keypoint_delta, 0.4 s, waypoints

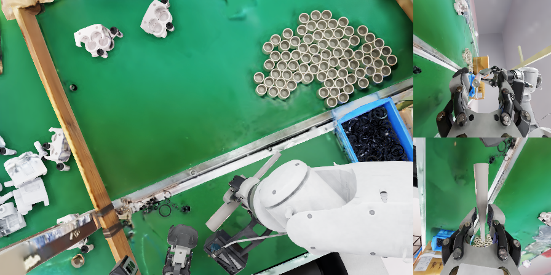R 55 662 -87, -26 96 -10, -72 -12 68, 24. L -53 647 -155, 17 2 98, 3 -100 1, 61. Camera 820, -1 100 4, 100 1 0

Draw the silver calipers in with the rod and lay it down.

R505489513478497520514502490 L518506514497502499501493500
